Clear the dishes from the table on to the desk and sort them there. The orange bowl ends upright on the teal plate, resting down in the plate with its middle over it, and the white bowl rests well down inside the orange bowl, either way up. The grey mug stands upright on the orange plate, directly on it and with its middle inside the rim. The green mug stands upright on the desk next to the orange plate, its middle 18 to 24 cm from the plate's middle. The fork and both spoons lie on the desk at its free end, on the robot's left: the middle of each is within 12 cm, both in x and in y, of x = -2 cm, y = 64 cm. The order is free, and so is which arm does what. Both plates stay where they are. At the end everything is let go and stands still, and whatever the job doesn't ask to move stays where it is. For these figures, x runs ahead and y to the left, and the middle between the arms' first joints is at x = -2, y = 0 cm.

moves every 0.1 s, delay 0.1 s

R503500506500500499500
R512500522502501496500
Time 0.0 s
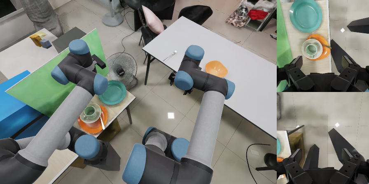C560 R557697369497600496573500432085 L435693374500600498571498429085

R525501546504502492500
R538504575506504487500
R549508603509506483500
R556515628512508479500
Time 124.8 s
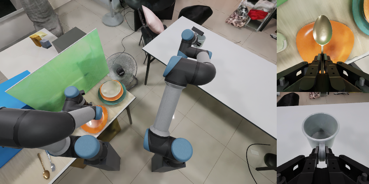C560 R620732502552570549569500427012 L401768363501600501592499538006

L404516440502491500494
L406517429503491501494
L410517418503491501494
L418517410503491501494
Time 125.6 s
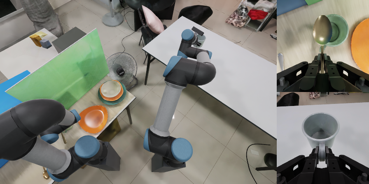C560 R620732502552570549569500427012 L358776329499600505586498551006

L471513412501493502494
L480511423501494502494
L486509437501495502494
L492506454500497502494
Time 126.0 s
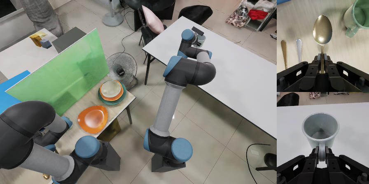C560 R620732502552570549569500427012 L349780308497600506583499556006

L495504471
L498502483
L499502491
L500501496
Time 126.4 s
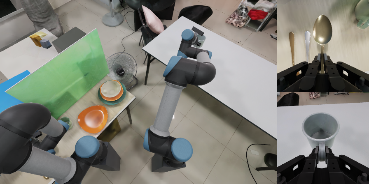C560 R620732502552570549569500427012 L347781299496600506582500558006

L501501498
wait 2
R493502500499498500490
R472507501497492501490
R441515502495484501490
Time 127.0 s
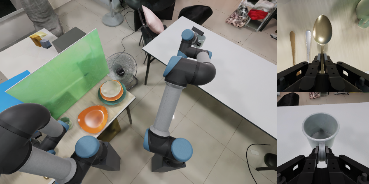C560 R619733502551571549569500427012 L347781299495600506582500558006

R401523500493473502490
R360531495491462502490
R380524494493468501490
R352529484492460501490
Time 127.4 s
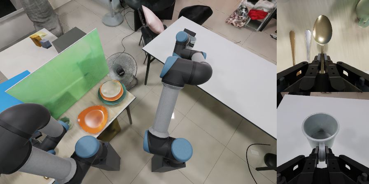C560 R599739503540574553581498442012 L347781298496600506582500558006

R388520485494470501490
R354526471493460501490
R387518475495469501490
R349525456494458501490
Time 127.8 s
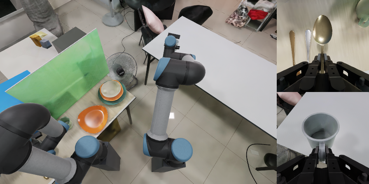C560 R568746501523578558595496468012 L347781298496600506582500558006

R382518462496467501490
R345524438495455501490
R380517448497464501490
R346522420497453501490
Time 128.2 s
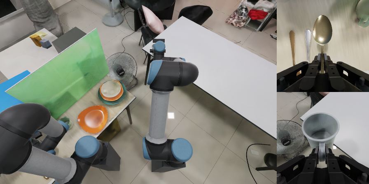C560 R536752492503581558600496500012 L347781298496600506582500558006

R381515434498463501490
R412510449499472501490
R387512421499463502490
R413508437499471502490
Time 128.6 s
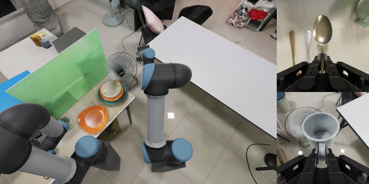C560 R506757478485583554595498531012 L347781298496600506582500558006

R377512397500457503490
R403508415500465503490
R380510379501454504490
R409506403501464503490
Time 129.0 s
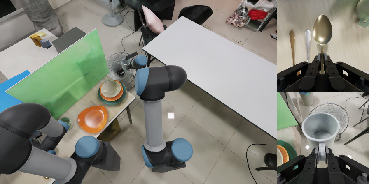C560 R480760459468583546582500558012 L347781298496600506582500558006

R395506371502455505490
R422503399502466504490
R413502369502458507490
R436500398502468505490
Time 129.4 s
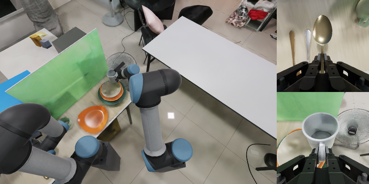C560 R455763433452581533558502582012 L347781298496600506582500558006

R432499373502462507490
R451497402502471506490
R449496382503466508490
R452494372503464509490
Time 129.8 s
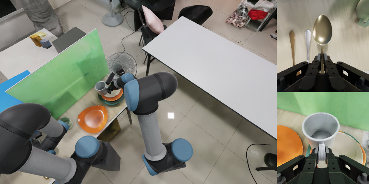C560 R438763406440578518532503595012 L347781298496600506582500558006

R463494396503471508490
R468493396502471508490
R475493408502475507490
R482493425502480506490
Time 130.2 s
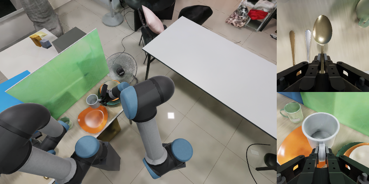C560 R428763380433574503506502600012 L347781298496600506582500558006

R488494447502486504490
R493495468501492503490
R496496483501496502490
R498497491
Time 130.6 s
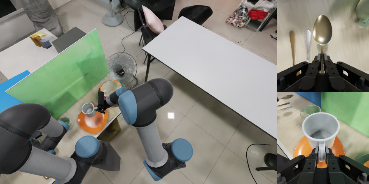C560 R424762366430571494493501600012 L347781298496600506582500558006

R498497495
R499497497
R499497498
R499498498
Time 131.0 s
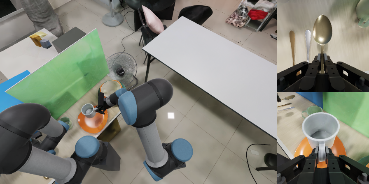C560 R423762365430571494492501600012 L347781298496600506582500558006

R499498498
R499498498
R499498498
R499503498 L500504500
R499508498 L500508500
R499514498 L500512500
R499519499 L500515500
R499522499 L500517499
R499524499 L500518499
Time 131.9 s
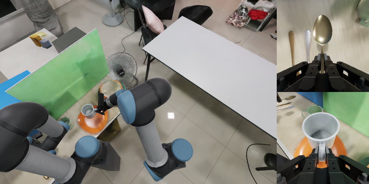C560 R423764365429571494492500600012 L347783298496600506582500558006

R498524499 L501519499
R498525500 L501519499
R498525500 L501519499
R498525500 L501519499
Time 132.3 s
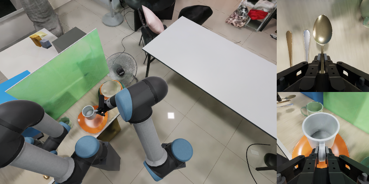C560 R423769364429571494492500600012 L347788299496600506582500558006

R498525500 L501519499
R498524500 L501519499
R499525500 L501519499
R499525501 L500518500
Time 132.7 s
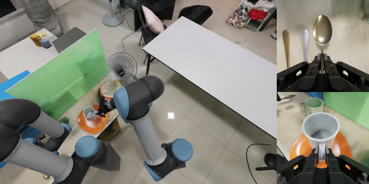C560 R422775364429571494492500600012 L347792298496600506582500558006

R499525501 L500518500
R499525501 L500518500
R498525500 L500518500
R498525500 L500518500
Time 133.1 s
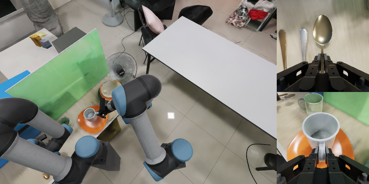C560 R422781364429570494492500600012 L347797298496600506582500558006

R499523500 L500516500
R499522500 L500515500
R499520501 L500513500
R500518501 L500512500
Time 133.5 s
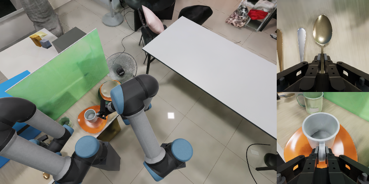C560 R422786364429570494492500600012 L347801298496600506582500558006

R500514501 L499509500
R500510501 L499506500
R500506501 L499504500
R500504501
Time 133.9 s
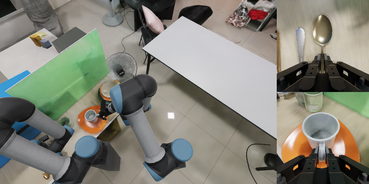C560 R422789364429570494492500600012 L347803298496600506582500558006

R500503501500500500522 L500501500501500500516
R500502501500500500522 L500500500501500500516
R500502501500500500522 L500499500500500500516
R500501501500500500522 L500499499500500500516
